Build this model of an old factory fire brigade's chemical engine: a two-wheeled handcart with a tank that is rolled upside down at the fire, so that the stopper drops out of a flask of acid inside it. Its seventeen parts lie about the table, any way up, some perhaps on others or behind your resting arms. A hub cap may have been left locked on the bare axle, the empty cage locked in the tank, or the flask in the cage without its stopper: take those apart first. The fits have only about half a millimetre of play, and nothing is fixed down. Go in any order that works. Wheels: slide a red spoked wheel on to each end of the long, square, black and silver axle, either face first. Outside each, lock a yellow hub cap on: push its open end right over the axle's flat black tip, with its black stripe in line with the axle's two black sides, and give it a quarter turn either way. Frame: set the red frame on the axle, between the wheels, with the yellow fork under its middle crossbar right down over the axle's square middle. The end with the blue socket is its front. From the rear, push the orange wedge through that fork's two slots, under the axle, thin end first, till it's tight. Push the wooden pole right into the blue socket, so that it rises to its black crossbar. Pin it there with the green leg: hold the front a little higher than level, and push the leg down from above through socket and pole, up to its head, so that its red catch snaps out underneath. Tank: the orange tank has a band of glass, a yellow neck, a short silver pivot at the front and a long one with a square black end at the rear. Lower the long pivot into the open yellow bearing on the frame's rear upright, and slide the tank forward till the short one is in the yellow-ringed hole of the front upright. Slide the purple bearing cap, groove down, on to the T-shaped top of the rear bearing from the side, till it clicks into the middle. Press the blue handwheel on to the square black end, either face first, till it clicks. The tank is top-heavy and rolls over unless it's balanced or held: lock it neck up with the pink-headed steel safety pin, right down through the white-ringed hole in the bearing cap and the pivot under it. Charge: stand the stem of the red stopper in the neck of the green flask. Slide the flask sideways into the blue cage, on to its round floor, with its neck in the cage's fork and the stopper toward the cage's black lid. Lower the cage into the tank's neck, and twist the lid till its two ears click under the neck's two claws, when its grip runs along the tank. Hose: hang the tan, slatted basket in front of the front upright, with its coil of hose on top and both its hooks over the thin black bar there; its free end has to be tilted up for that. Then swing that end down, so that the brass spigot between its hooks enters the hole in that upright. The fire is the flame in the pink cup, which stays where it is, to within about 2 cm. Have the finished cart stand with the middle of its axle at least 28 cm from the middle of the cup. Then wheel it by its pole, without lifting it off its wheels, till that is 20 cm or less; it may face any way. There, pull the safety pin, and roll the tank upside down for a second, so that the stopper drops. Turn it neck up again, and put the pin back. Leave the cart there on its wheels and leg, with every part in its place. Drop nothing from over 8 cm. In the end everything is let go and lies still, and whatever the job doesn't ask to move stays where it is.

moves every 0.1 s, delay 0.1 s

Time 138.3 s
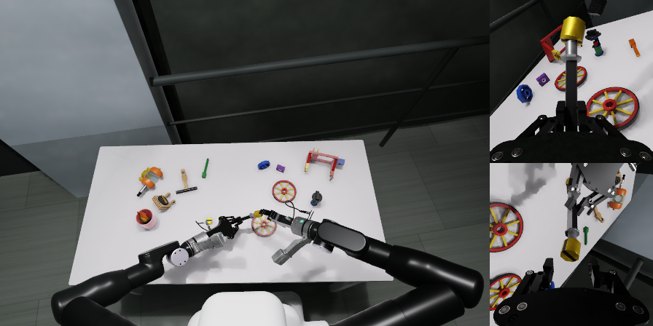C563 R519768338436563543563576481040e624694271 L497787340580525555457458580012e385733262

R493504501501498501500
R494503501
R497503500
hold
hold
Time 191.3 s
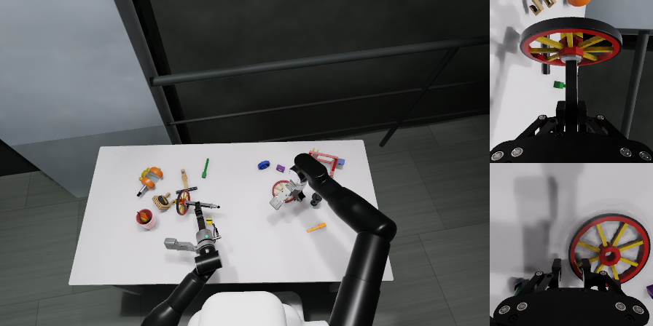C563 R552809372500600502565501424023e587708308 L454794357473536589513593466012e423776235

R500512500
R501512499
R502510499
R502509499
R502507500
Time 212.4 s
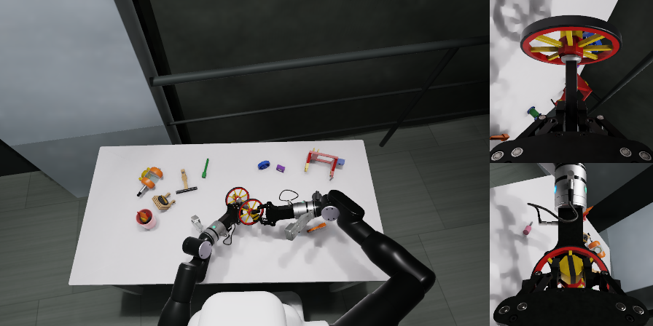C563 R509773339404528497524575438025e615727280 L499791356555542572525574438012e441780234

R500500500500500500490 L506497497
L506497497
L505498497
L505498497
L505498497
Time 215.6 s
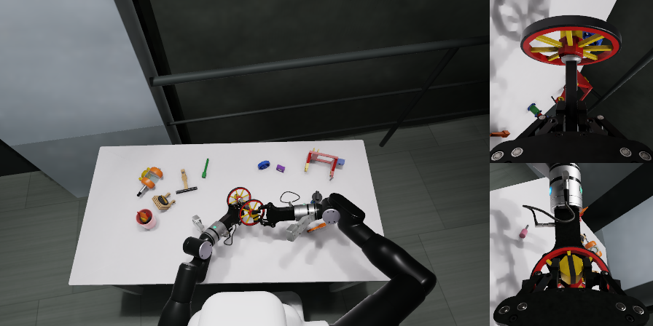C563 R510773339403524500518574435025e616728279 L501790355557541571525574438012e441780234

hold
hold
R500500500498502503490
R499500501497505505490
R499501501498503503490
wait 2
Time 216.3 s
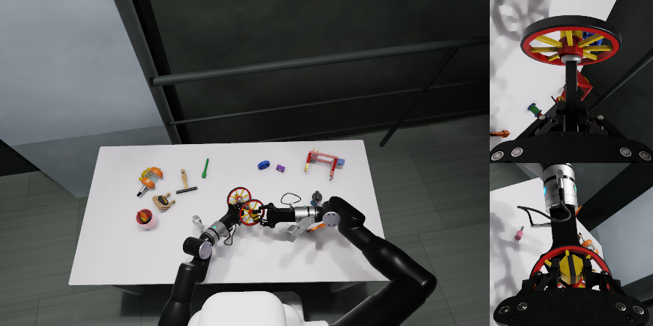C563 R510773339402520503513573433025e616728278 L501790355557541571525574438012e441780234

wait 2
R500500499503495496490
R500500499505491491490
R500499500504494494490
R500499501502498498490
hold
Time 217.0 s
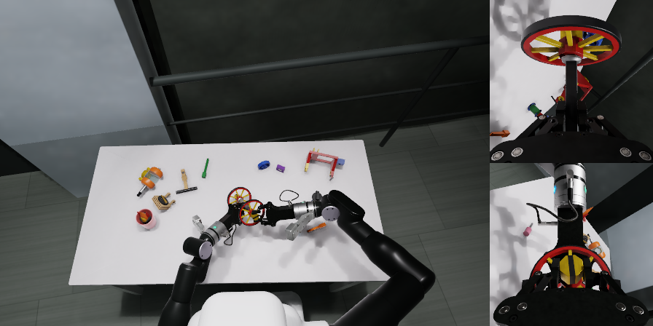C563 R509773339404527497523574437025e615727281 L501790355557541571525574438012e441780234

hold
R500500500502497498490
R500500500503495495490
R500500500502497496490
hold
hold
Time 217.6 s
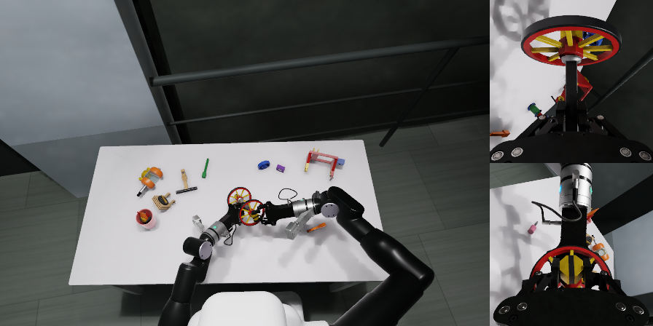C563 R509773339405531493529575440024e615727281 L501790355557541571525574438012e441780234

hold
R500500500498504505490
R500499500495509509490
R501500500493511511490
R501500499493511511490
R500500499496507507490
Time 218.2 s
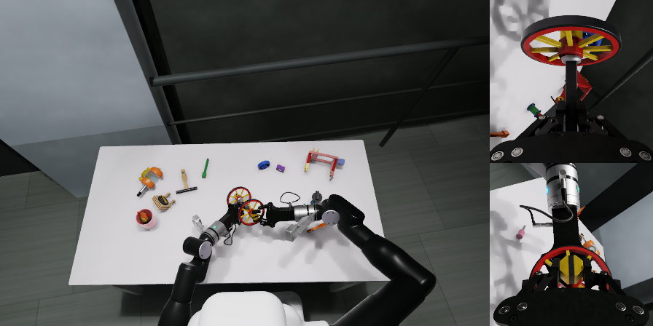C563 R509773339402518505510573432024e616728278 L501790355557541571525574438012e441780234

R501500499498503502490
hold
hold
hold
hold
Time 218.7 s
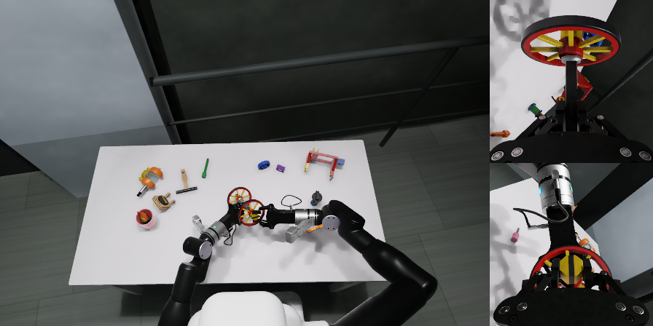C563 R509773339402517507507572431024e617729277 L501790355557541571524574437012e441780234

R500499500502495496490
R500500500505491492490
R500499501505493494490
R500499502502498498490
hold
hold
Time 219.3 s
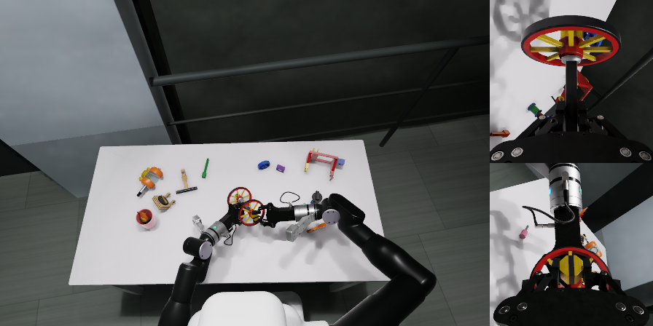C563 R509773338403523499518574435024e616727279 L501790355557541571525574438012e441780234

hold
R501498499
R503496496
R504494494
R504493494
R503495497
R502498499
hold
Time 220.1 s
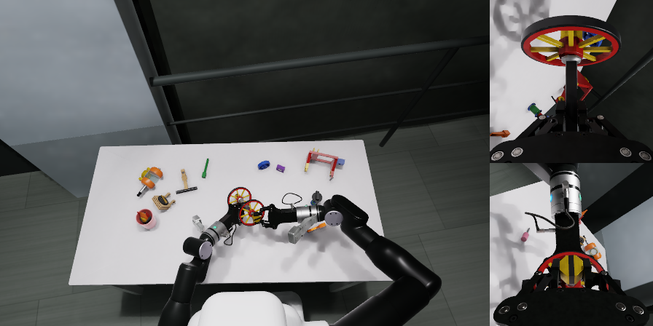C563 R511770336403523500518574435024e618726277 L501790355557541571525574438012e441780234

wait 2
R499501501500498499490
R499502501500495498490
R498502503501496499490
R498502504
R498504503
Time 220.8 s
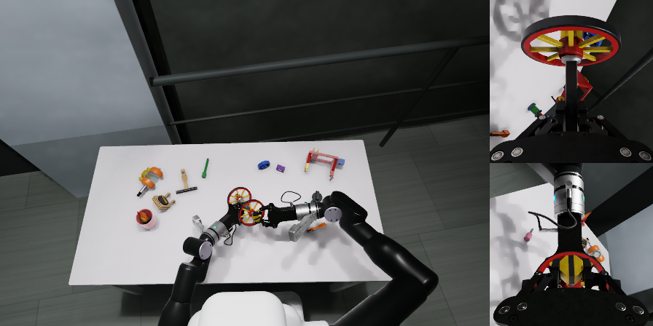C563 R510771337403525495522574437024e616727279 L501790355557541571525574438012e441780234

R498504504
R498505504
R497506504
R497505504
R497505505
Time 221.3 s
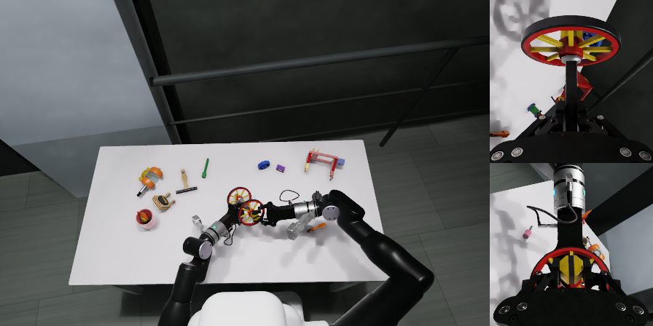C563 R509773339403525495522574437024e615728281 L501790355557541571525574438012e441780234

R498506505
R499505505
R500504503 L503499499
R500503502 L503498498
R501503502 L503498498
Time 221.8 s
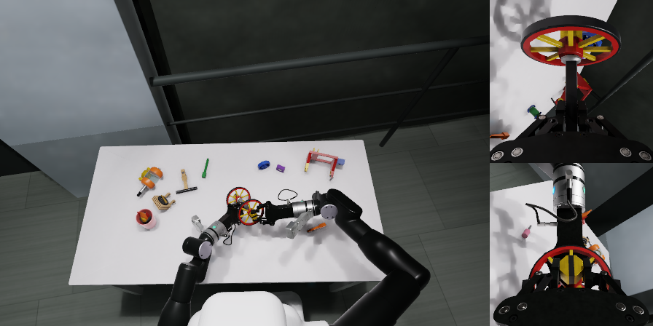C563 R509774340403525495522574437024e613729282 L500790355557541571525574438012e441780234

R501503502 L503499499
R500503502 L502499499
R500502502 L502499499
R500502501 L502499499
R500502501
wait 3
R500501501497506505490
R500500501494511510490
R501501499492514513490
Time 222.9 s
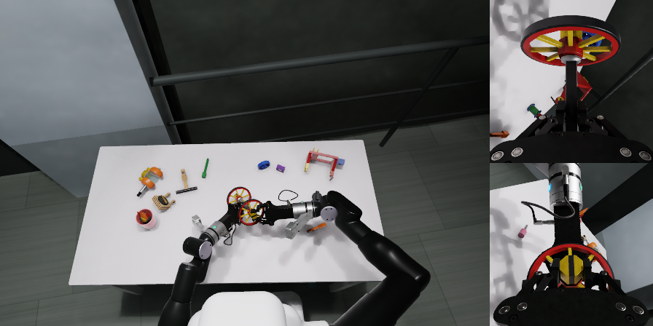C563 R508774340402518501512573433024e614731280 L501790355557541571525574438012e441780234

R501501499492514513490
R501501499492513513490
R501501499492513513490
R501502499492513513490
R501502499492513513490
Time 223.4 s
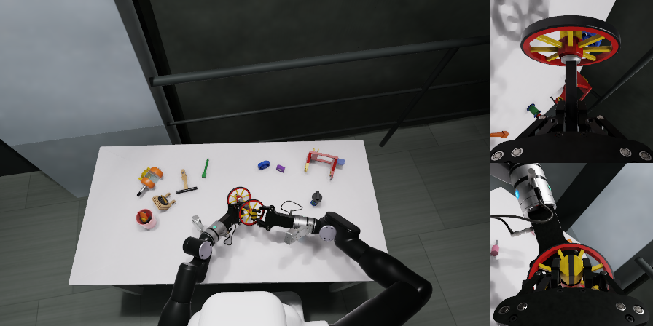C563 R508774341402498522482564425024e616735273 L501790355557541571525574438012e441780234

R500502499492513513490
R500502499492513513490
R500502499492513513490
R500502499492513512490
R499501499492513512490
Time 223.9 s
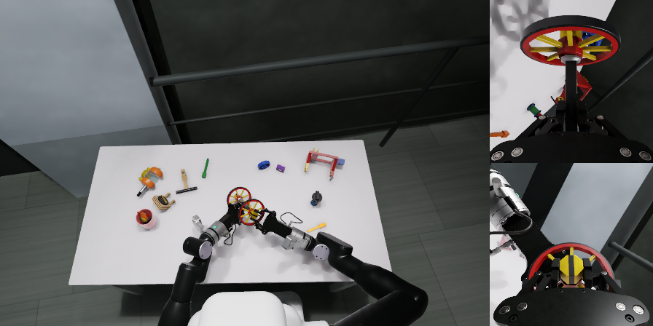C563 R509774341414480547449544426024e614743266 L501790355557541571525574438012e441780234

R499501499492513513490
R499501499492513514490
R499502499492513513490e488522483
R499502499492513513490e487522483
R500502498492514513490
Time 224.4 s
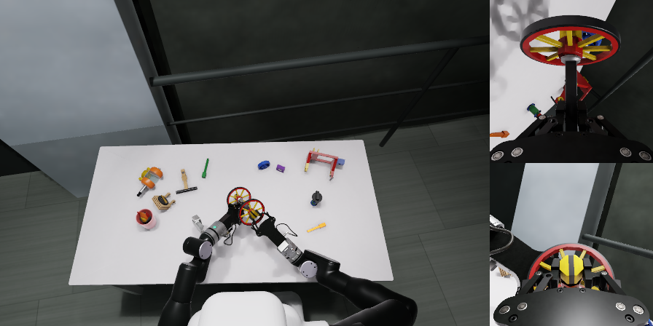C563 R509773341434470569425520437024e610752260 L501790355557541571525574438012e441780234

R500502498492513513490
R499502499492513513490
R499501499492513514490
R499501499492513514490
R499501499495507508490
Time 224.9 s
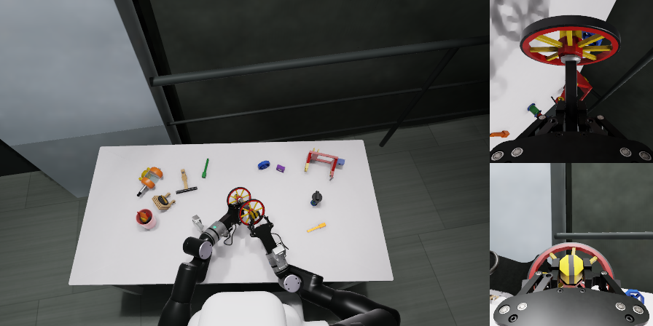C563 R510774341460468586410493456024e602761254 L501790355557541571525574438012e441780234

R498501499498502502490
hold
hold
hold
hold
R500501499500500500514
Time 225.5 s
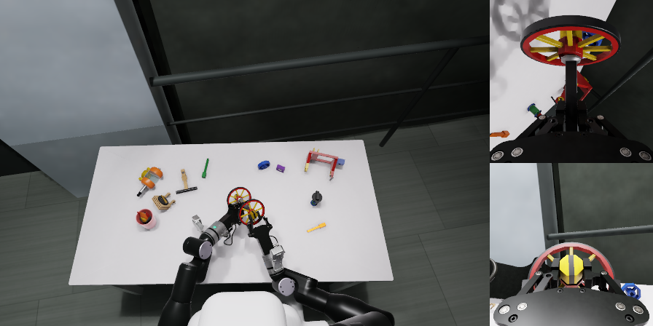C563 R509774341462469587410491458024e600763252 L501790355557541571525574438012e441780234

R500501499500500500509
R500501499500500500506
L497502501
L497502501
L497502501
L498501501
hold
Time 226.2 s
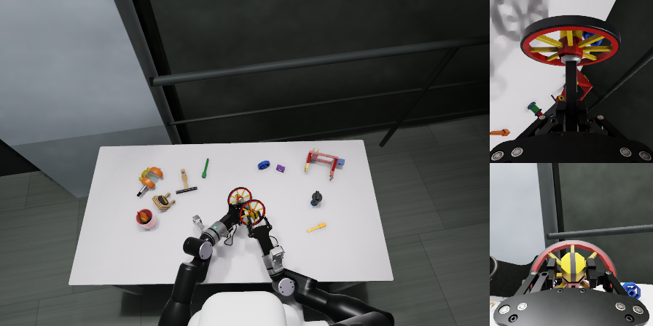C563 R509774341462469587410491458033e600763252 L501790355557541571525574438012e441780234

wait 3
L499501499501501503490
R500499499 L498501499502502506490
L499500497504504511490
L500498497506505515490
L500498496506506516490
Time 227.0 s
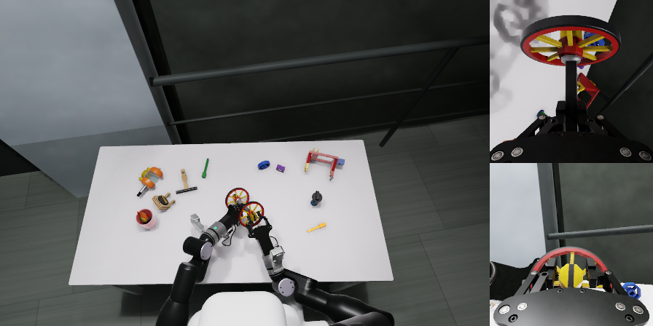C563 R509774341462469587410491458033e600763252 L499792354553547571510579440012e438780235

L500498496506507516490
R502502495 L499499497506507517490
R504504490 L500498497506508517490
R510507486498501500500 L501498497505508517490
R515509484496501500500 L500498497505508517490
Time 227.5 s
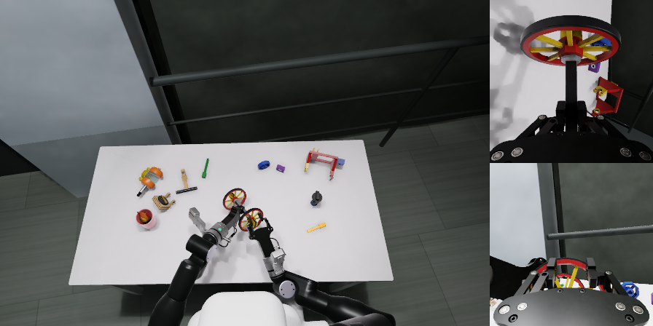C563 R511775338463469588409491459033e602762251 L498793352545557569478582447012e431778240

R523509498491503499494 L500498497505508516490
R529508513487504499494 L499499497504508515490
R521501513492503499500 L501498498503506510490
R520499515493503498500 L501497499503506509490
R525502520489504498500 L499499498502506511490
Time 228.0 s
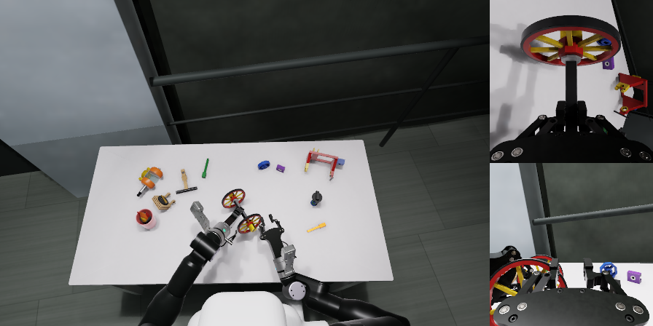C563 R523779342468486594407487467027e609755249 L497793350539563567454576455012e427777247

R525499520490504498500 L499499499502506510490
R524498520490504499500 L500498499503506510490
R526500522488504499500 L499499498503507512490
R525498521490503498500 L500499498502507511490e490493516
R525498521490504498500 L499498499502507511490e490492517
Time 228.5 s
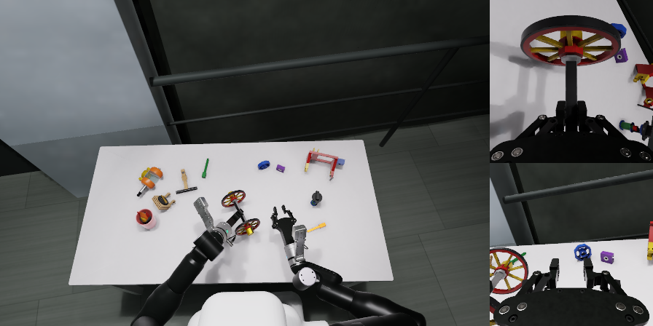C563 R536781352476508597404483477027e616747252 L496794349533569565435566463012e425775252

R527500522489504498500e509486502 L499499499502507512490
R523497521491503499500e507488502 L499499499502507510490
R525498521490504499500 L499500498502507510490
R527500522488505498500 L498500498501507511490
R526496522491504498500 L500500498501507510490
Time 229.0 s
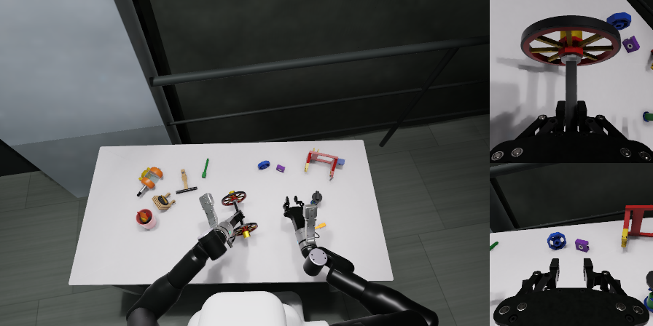C563 R549784363484530594402483489027e620740254 L495794348527574562419552473012e422772259

R525496522491504498500 L500499499501507510490e494490518
R528500523489505498500 L499500498501508512490e493488519
R527497523491505498500 L498499500501508511490
R527496524491505498500 L499500499501508510490
R528498525489505498500 L498501499500508511490
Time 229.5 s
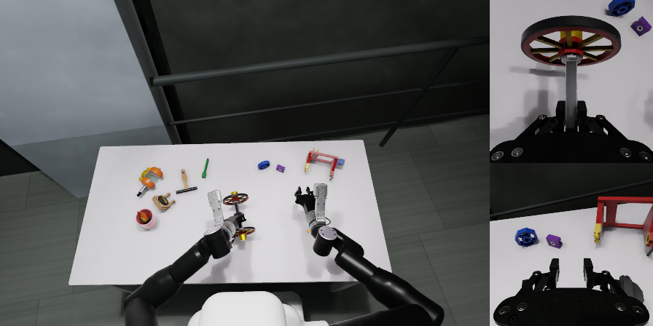C563 R561785372492549587401485499027e621736260 L494795347521578559408537485012e419766268

R526496525491504499500 L498500499500507510490e476462538
R525495525491504499500 L493497504502508512490
R527498525489505499500 L496498501501509511490
R526496524490505499500 L496499501501507511490
R526496524490505499500 L496499501501507511490e495464527
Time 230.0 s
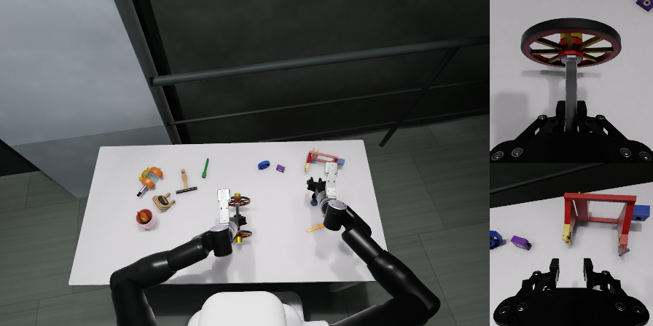C563 R575786383500566575401490509027e618735268 L494796345515582555402520498012e412751281

R527498525489505499500 L495499501500509511490
R525497525491505499500 L495499501500508510490
R525497524490505499500e483502528 L497503501500507509490e502475517
R525501523488505499500 L498506500500506508490e503478515
R523499523490505500500 L498506501500505507490
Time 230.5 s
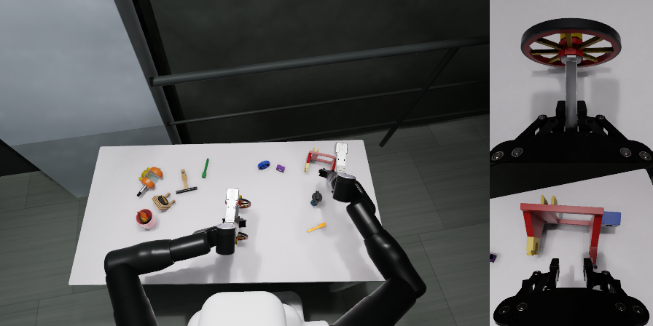C563 R589788394509581558402497519027e612735280 L492797344509585552401504511012e412739290

R511497515495503500500 L499503501500503504490
R508500512497502500500 L500504501
R508506511495502500500 L500506501e500483508
R511506511495502500500 L500507500e500479510
R507503510497502500500e492488515 L498503503
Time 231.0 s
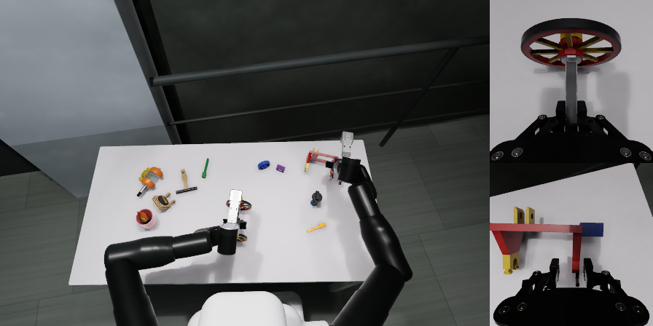C563 R595790400512586550403500523027e605733289 L493801344508585551401501513012e412734293

R507502508497502500500e495487512 L498503502501501501490
R504500507 L500502500
R502501505 Le502484507
R500505503 Le502480509
R501507503 L499497503
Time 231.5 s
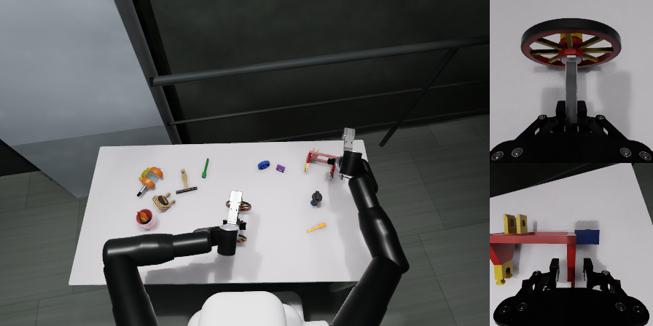C563 R597791402513587547403501525027e602730293 L492802344508585552401501514012e413729295

R501506504 L499498502
R500504503499500500500e498493505
R499502502e500493504 Le503488505
R500498502 Le503488505
R501498501 L500499502
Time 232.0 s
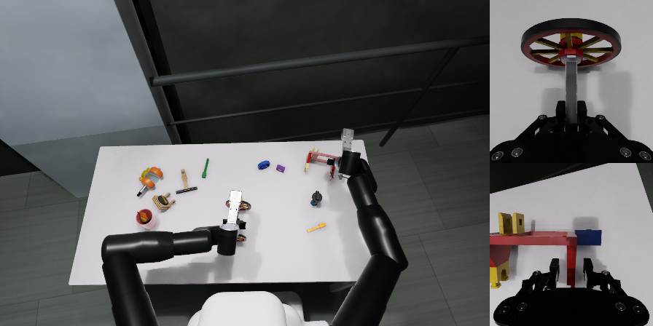C563 R597794403513588546403501525027e602729295 L492801344507585552401500514012e413726296

hold
hold
hold
hold
hold
hold
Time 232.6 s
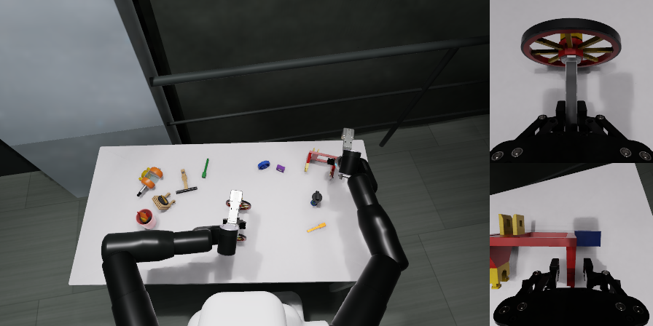C563 R597793403513588546403501525027e602728295 L492801345507585552401500514012e413725297

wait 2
L499503500499500501490
L498506501
L498507502498500501490
L498507501e503493503
L500508500e504493504
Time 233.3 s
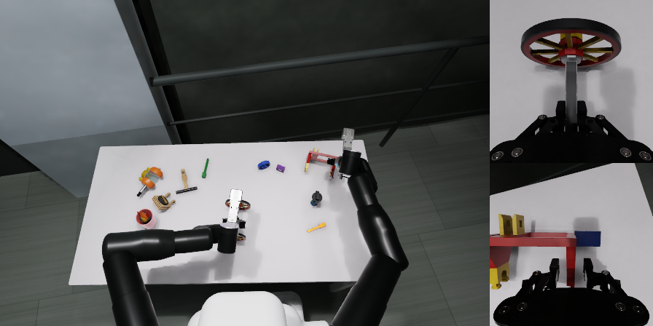C563 R597793403513588546403501525027e602728295 L492804345507586550401500514012e414724297

L499507501
L499504500
hold
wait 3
L500501500500500500514
L500501500500500500512
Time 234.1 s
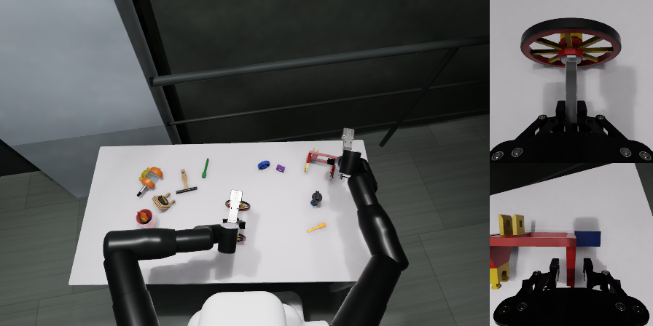C563 R597793403513588546403501525027e602728295 L492805345506586550401499514013e415723298

L500501500500500500509
hold
hold
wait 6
R500504502
R500508504
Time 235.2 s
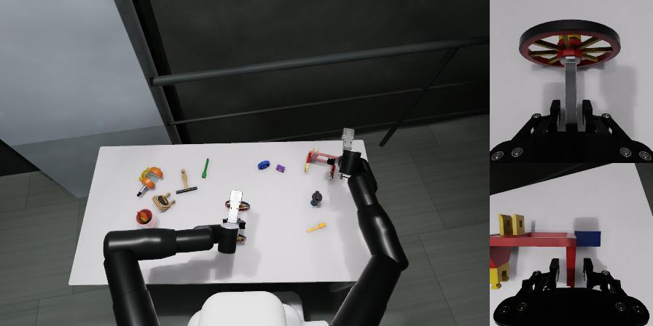C563 R598794404512588547403500525027e601728295 L492806345506586550401499514022e415723298

R500510505
R500509505
R500508504
R500506503
R499506503
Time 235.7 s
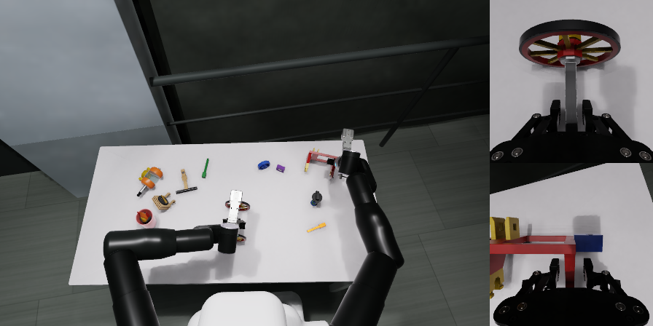C563 R598798406512588546403500525027e599729297 L492806345506586550401499514022e415723298

R500506504
R499506503
R499503502500501500473
R499501501500501500473
R498500501500500500485
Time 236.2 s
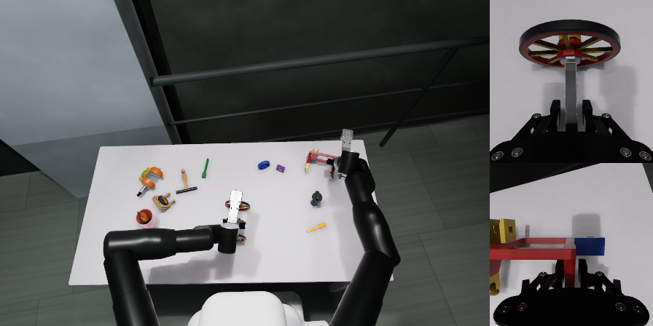C563 R598800407513588546403501526012e597729298 L492806345506586550401499514022e415723298

R498500501500500500489
R498500500500500500489
R499500500500500500489e502496500
Re502496500
hold
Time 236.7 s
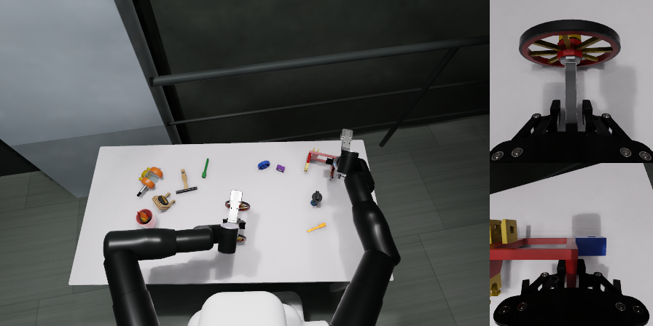C563 R598800407513588546403501526012e597728298 L492806345506586550401499514022e415723298

hold
hold
hold
R500494500 L500495497
R501488500 L499491494
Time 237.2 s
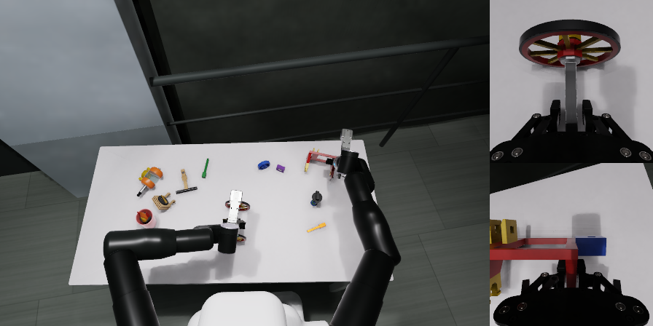C563 R598800406513588546403501526012e597727298 L492806345506586550401499514022e414723298

R499477502500499500490 L495484494501499500500
R498469503500498500490 L490480496502497500500
R493471505500493498490 L481487507505494500505
R489477506500489496490 L473495518508491499505e488490495
R490485505500491497490 L475500515506492500500e491489497
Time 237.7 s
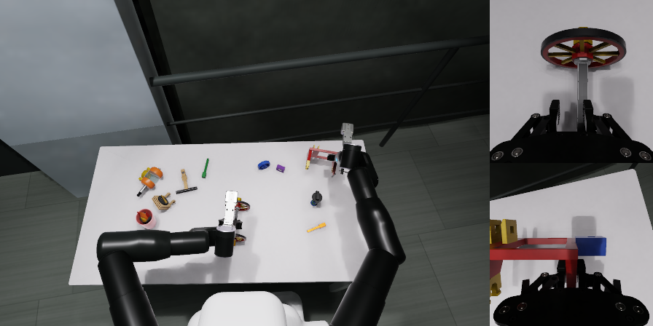C563 R596789407511588546402504517012e599723299 L485800346503583556400499506026e411721296

R491488504500492497490 L475501516506493501500
R491489502499490496490e502483503 L473502520508492500500
R488489502499488496490e502481504 L469504521508491500500
R491487503500488494490 L469506519507492501500
R491488503500488494490 L469506520508493501500e493497496
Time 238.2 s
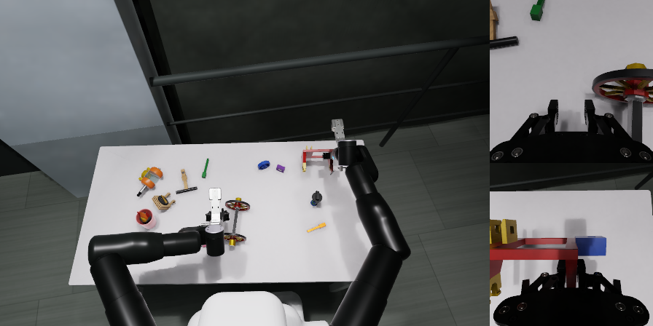C563 R591785408509588546401511498012e599717300 L471801355494574567400499492027e406720294

R488490502499488496490 L468506520509493501500e494497497
R489489501499489496490 L467504522509494502500
R489489501499488495490 L468504522509494501500
R488490501500488495490e500480503 L468506521509494501500
R489490501500489495490e500479502 L468507519509495502500
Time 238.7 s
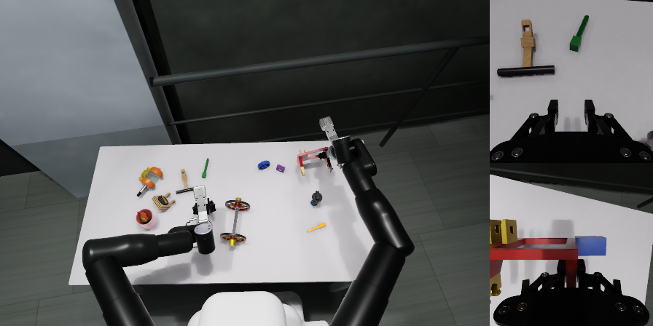C563 R584781408506589546404518477012e599711301 L456803366485562577402500481027e403721292

R491489501500488495490 L468507519509496502500
R490489502500488495490 L468507519508496502500
R488490500500487495490 L469510520508497502500
R485489500500485494490 L471512522508497502500
R488491500500489496490 L478512515505498502500
